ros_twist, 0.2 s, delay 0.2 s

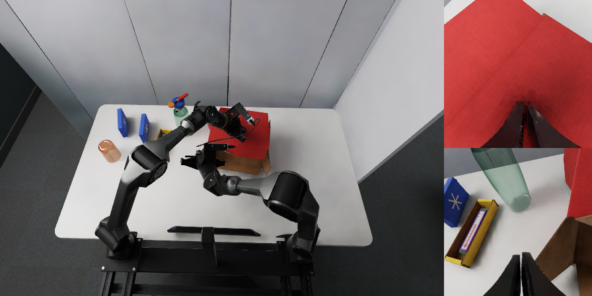R 317 56 145, 79 33 -52, 16 -92 -35, 0. L 419 -116 156, 23 -61 -76, -85 -51 15, 0. Camera -158 -40 978, 51 1 -86, 2 -100 0

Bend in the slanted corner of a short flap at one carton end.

right_twist: {linear: {x: -0.008, y: -0.016, z: -0.044}, angular: {x: -0.08, y: 0.01, z: 0.06}}
right_gripper: {position: 0.000}
left_twist: {linear: {x: 0.000, y: 0.000, z: 0.000}, angular: {x: -0.02, y: 0.00, z: 0.00}}
left_gripper: {position: 0.000}
